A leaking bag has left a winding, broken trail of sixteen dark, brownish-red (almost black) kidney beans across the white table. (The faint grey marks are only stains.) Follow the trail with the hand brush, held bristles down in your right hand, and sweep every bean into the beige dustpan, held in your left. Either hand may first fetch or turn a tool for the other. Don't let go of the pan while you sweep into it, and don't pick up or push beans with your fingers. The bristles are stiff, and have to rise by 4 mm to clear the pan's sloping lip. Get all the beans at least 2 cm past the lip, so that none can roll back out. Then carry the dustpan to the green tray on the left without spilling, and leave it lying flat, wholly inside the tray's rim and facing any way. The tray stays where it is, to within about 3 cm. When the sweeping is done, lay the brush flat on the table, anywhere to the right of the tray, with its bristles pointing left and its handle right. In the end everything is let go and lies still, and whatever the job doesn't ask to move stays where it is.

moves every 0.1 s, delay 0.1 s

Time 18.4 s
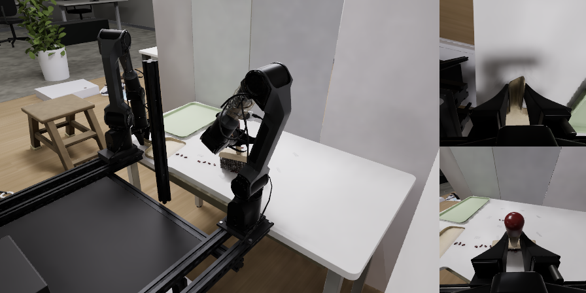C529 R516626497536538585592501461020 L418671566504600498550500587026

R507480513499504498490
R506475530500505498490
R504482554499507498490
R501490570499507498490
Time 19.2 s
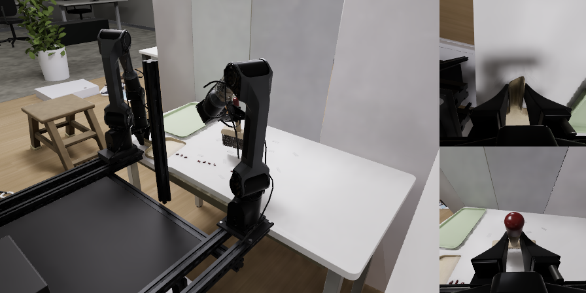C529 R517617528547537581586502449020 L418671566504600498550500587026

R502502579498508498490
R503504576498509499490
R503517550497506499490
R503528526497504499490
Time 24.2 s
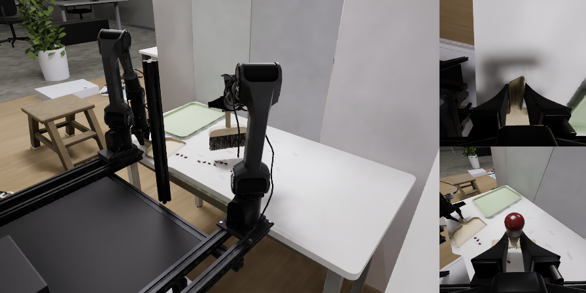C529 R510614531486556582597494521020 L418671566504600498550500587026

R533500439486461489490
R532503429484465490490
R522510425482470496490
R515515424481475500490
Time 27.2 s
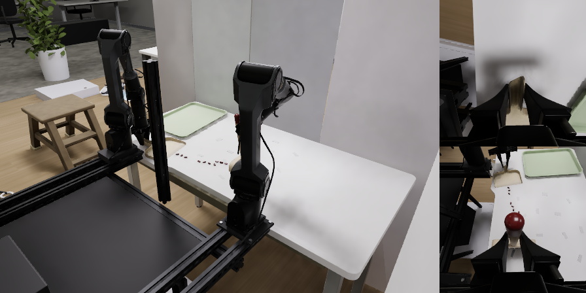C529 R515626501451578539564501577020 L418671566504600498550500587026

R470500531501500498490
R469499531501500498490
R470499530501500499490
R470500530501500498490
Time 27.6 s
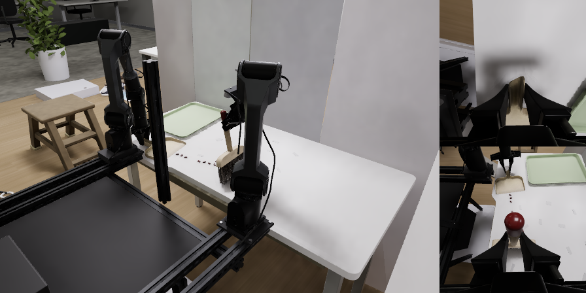C529 R504626510450578537561502579020 L418671566504600498550500587026

R470499529501499498490
R469499529502499498490
R469499528502499499490
R468499528
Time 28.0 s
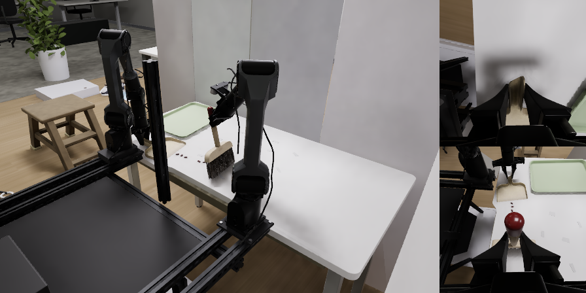C529 R492626519449579535558502582020 L418671566504600498550500587026

R468499528502499499490
R467499528
R469499526502499498490
R470498525502499499490
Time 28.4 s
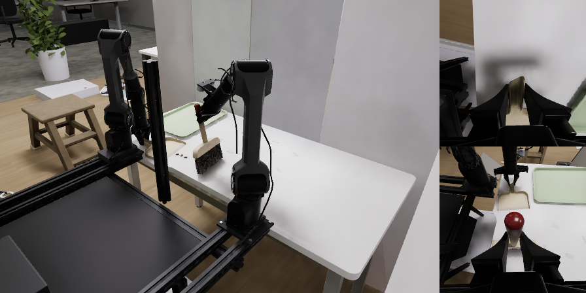C529 R481626527447579533555502584020 L418671566504600498550500586026

R475498521
R479498519
R488499513
R496499509
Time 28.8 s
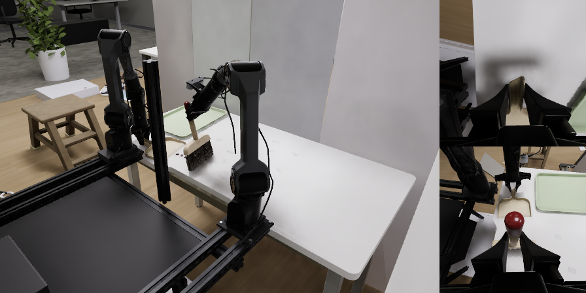C529 R472626532447579531553502585020 L418671566504600498550500586026

R501499506
R503499506502501499490
R503499506
R503499505
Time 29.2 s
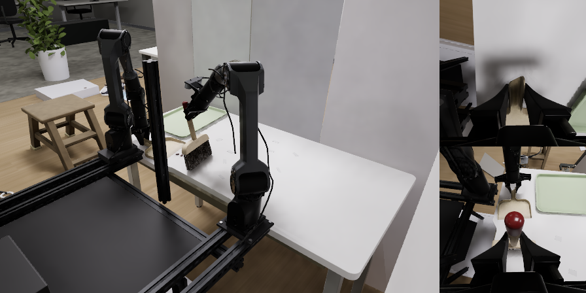C529 R471626533447579531553502585020 L418671566504600498550500586026

R502499504
R502499503
R501499502
hold
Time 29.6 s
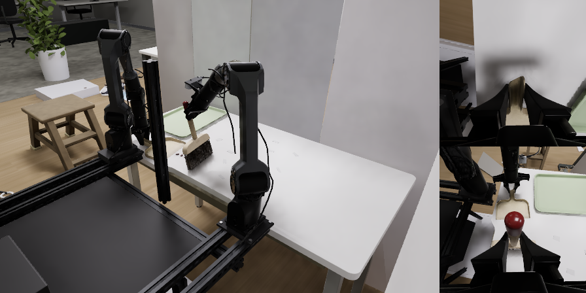C529 R471626534448579532553501585020 L418671566504600498550500586026

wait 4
R495499504
R489499507
R479499514501498501490
R470500517501497501490
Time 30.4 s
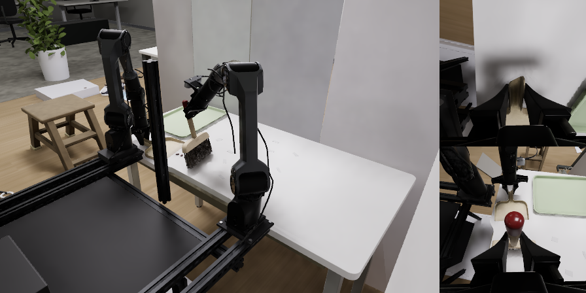C529 R470626536448579533554500584020 L418671566504600498550500586026

R464501518500496501490
R461501516500496501490
R464501513499497501490
R467502510
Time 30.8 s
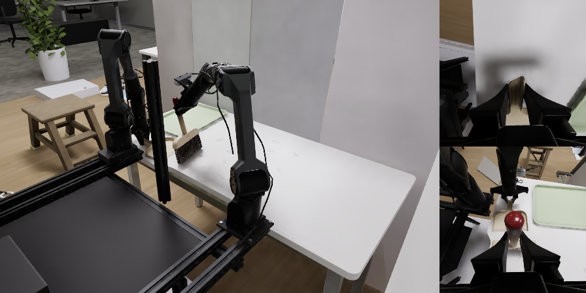C529 R459626544446577534551498586020 L418671566504600498550500586026

R473502507
R477502505
R480502504
R480502504
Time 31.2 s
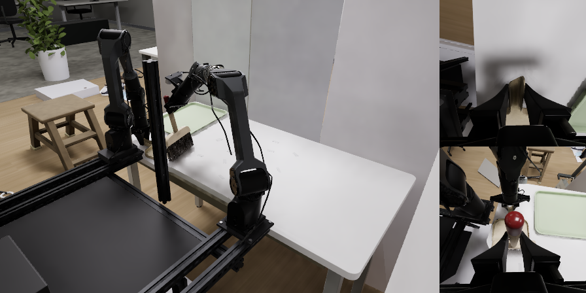C529 R451626549445577534551498586020 L418671566504600498550500586026

R480500504
R480499503
R481499503499499501490
R478498504
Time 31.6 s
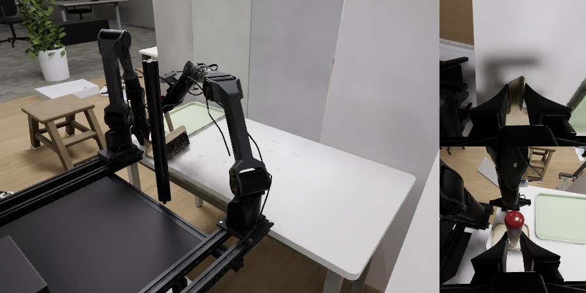C529 R446626552446578533550498586020 L418671566504600498550500586026

R474497507501499504490
R472496507501499505490
R470494508502499506490
R468493508503499507490
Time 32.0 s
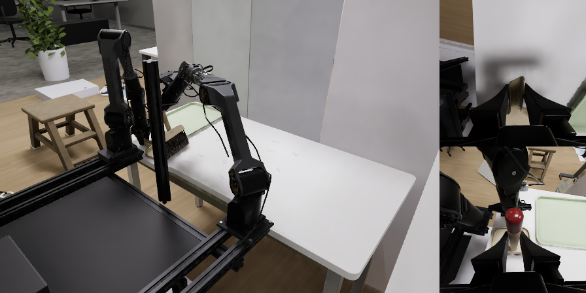C529 R441627556445577533551499586020 L418671566504600498550500586026

R475494504503499506490
R482494499502499504490
R488487497501499503490
R490481496501499503490
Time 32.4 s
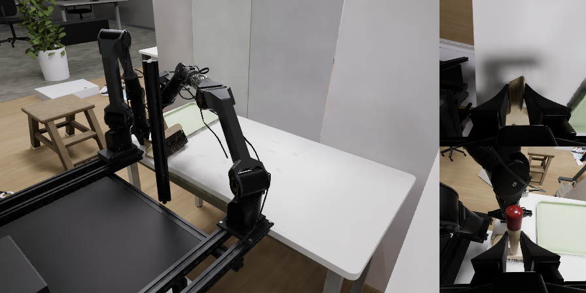C529 R436627558443575535551499586020 L418671566504600498550500586026

R504475490501499503490
R518473483
R540477481499502500490
R557479486500505498490
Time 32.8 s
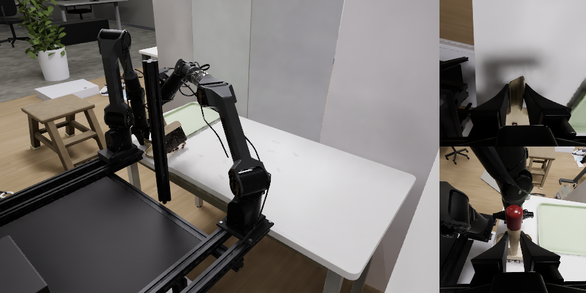C529 R438622554442574534551501586020 L418671566504600498550500586026

R570484491500509497490
R575488492499510497490
R575491491499510497490
R575492490499509497490
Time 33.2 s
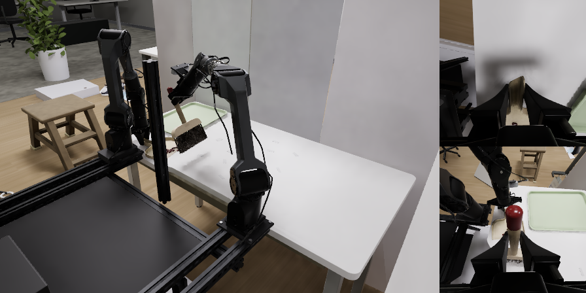C529 R460617550448577537559501581020 L418671566504600498550500586026

R574492490498509497490
R574492490498509496490
R574493488497509496490
R574495486496508496490
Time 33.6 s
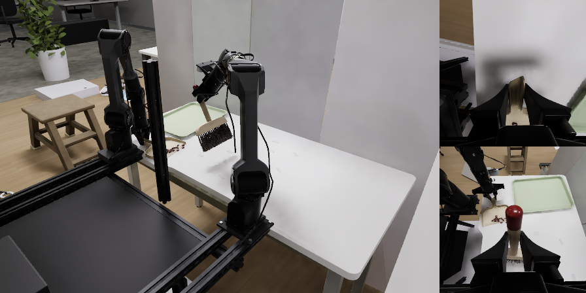C529 R485615549456579543569500573020 L418671566504600498550500586026

R575496485495508496490
R575497485495507496490
R574497485495507496490
R573496485495507496490
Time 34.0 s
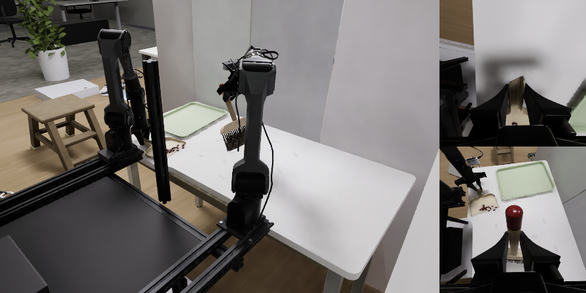C529 R511613546464582544577500564020 L418671566504600498550500586026

R548495488497504497490
R523496491
R503498493
R496498494499497500490
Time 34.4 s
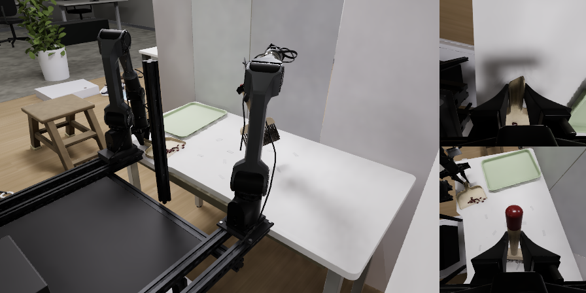C529 R527613543469584544582499558020 L418671566504600498550500586026

R496498495
R496498495
R497497496
R498497497
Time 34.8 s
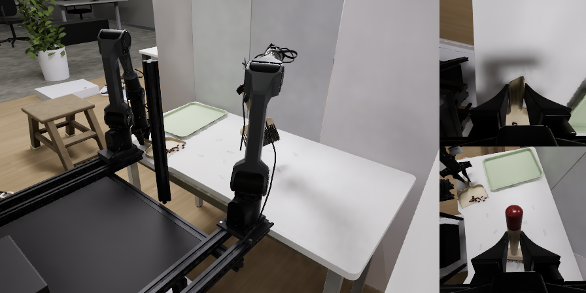C529 R527613542469585543581500559020 L418671566504600498550500586026

R498498499
hold
hold
hold
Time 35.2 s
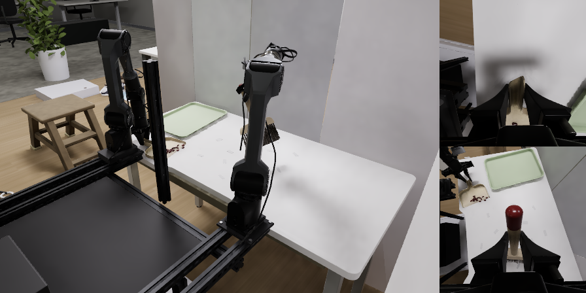C529 R526612542468585543580500560020 L418671566504600498550500586026

hold
R488501499501498502490
R475501498502495503490
R451503496505490506490
R433505495508487508490
R423507495509485510490
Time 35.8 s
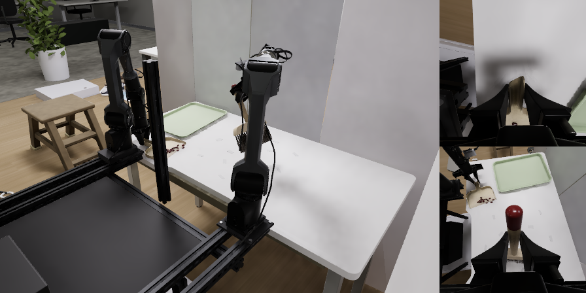C529 R516613540462582542575501566020 L418671566504600498550500586026

R421507496509485510490
R422507497509484511490
R422507497509484512490
R422509498509484514490
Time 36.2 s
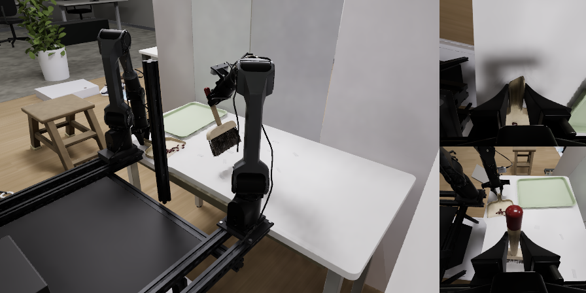C529 R489614538444573540560502580020 L418671566504600498550500586026

R422514499507484514490
R439523504504488511490
R454529507502493507490
R470527511501498504490
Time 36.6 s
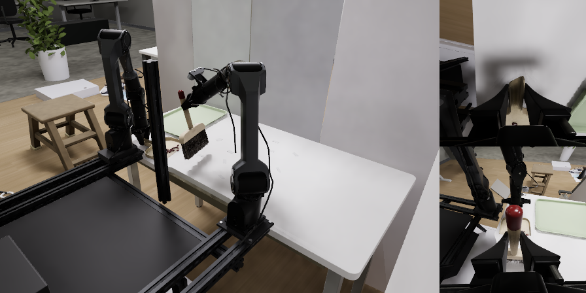C529 R465618538428561533543502590020 L418671566504600498550500586026

R479521514
R484514515
R484510514
R484507514
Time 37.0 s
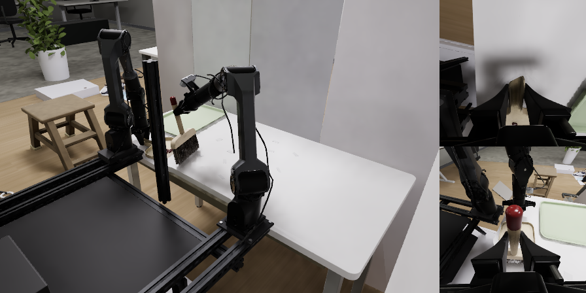C529 R457624541426559532541502591020 L418671566504600498550500586026

R484506513
R484505513
R484505513
R490505510
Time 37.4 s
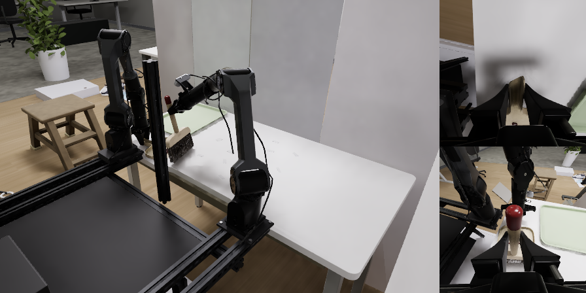C529 R452624544425558533541501591020 L418671566504600498550500586026

R496506506
R501506504
R502506504
R502506504
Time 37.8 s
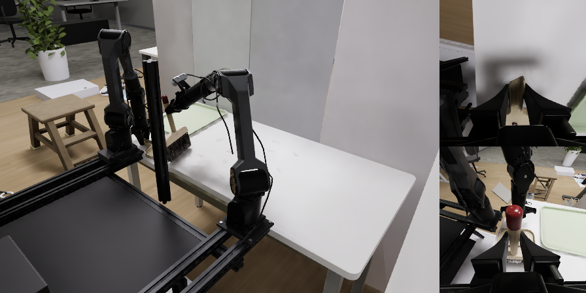C529 R449624546425558533541501591020 L418671566504600498550500586026

R502506504
R501505503
R501503502
hold
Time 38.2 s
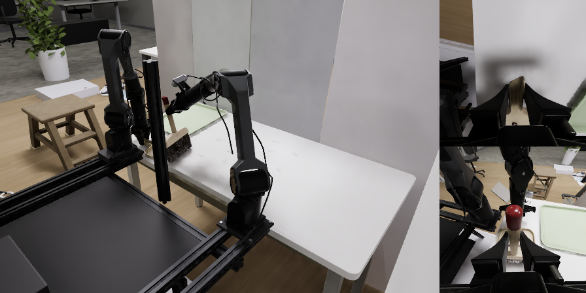C529 R450625546426559533542502591020 L418671566504600498550500586026

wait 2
R498500501
R495500502
R490501505
R486501506
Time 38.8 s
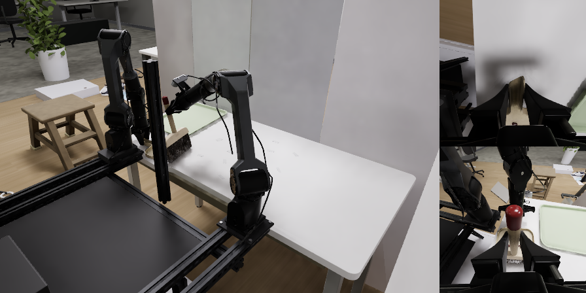C529 R449625547426559534543502590020 L418671566504600498550500586026

R483500507
R483499506
R483498507
R484497507
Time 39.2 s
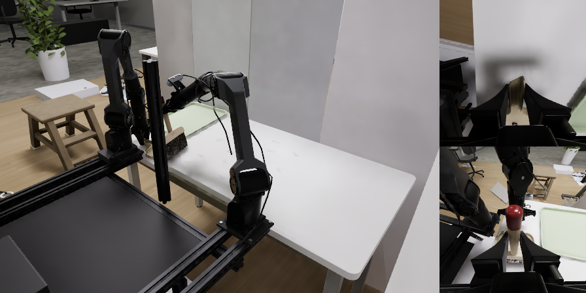C529 R444625550427559534543502590020 L418671566504600498550500586026

R483499507
R483500507
R481501508500499501490
R479500508501499503490
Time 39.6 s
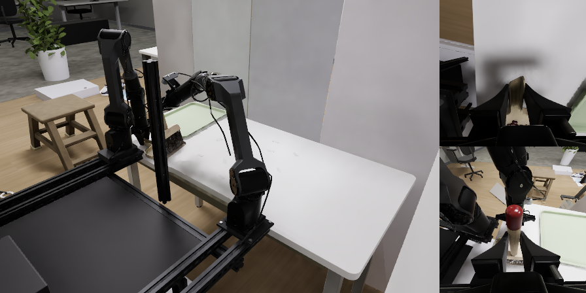C529 R439625554427559535544501590020 L418671566504600498550500586026

R478500508501499504490
R477499508502499504490
R484500505501499503490
R491500502
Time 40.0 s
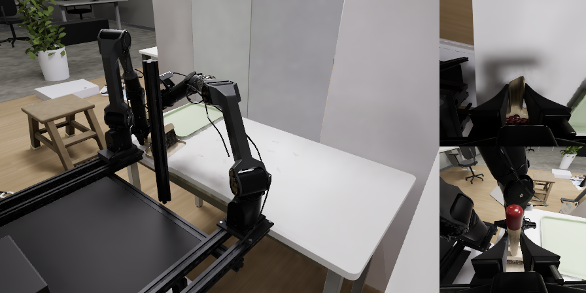C529 R433625557425556535543501590020 L418671566504600498550500586026

R498494499
R501488498
R512480490
R524473483
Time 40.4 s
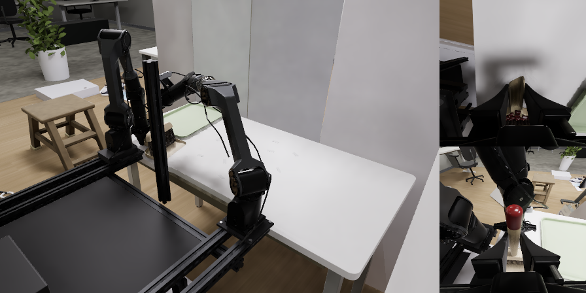C529 R432624558425555536543501590020 L418671566504600498550500586026

R530476483499504499490
R533482488499510499490
R545488489498521498490
R558491491497531496490
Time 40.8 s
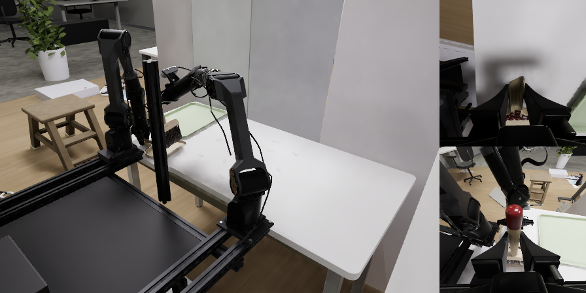C529 R441618552428557539549502587020 L418671566504600498550500586026

R569490492496537496490
R576488494496539496490
R579489494496539497490
R581490493496538497490
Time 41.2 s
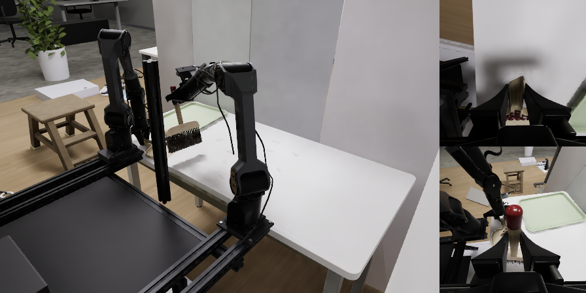C529 R461615548450563559578503562020 L418671566504600498550500586026

R581491491496536498490
R581491490496535498490
R555493493498524499490
R530496496499513499490
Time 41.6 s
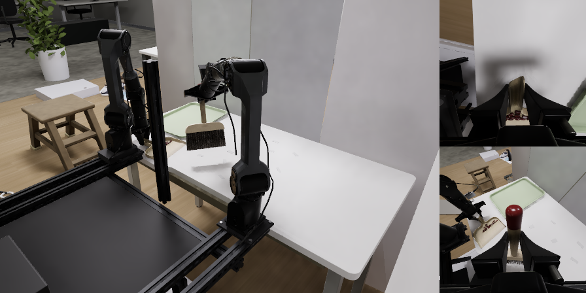C529 R486612545479568570596503526020 L418671566504600498550500586026

R511499497500504499490
R504501497
R503501497
R503499497
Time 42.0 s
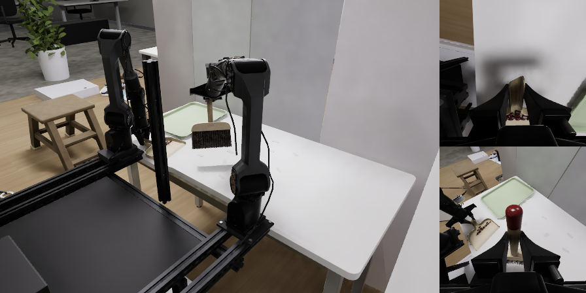C529 R491612545484569571598503519020 L418671566504600498550500586026

R502499498
R501499499
hold
hold
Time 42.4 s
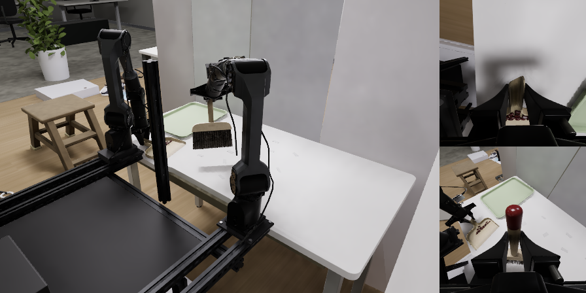C529 R491612544485569571598502519020 L418671566504600498550500586026

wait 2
R504503500498505505490 L500501499500499500490
R509506500495509509490
R516511500492518517490
R522516500489524523490
R525520498487529527490 L500495499
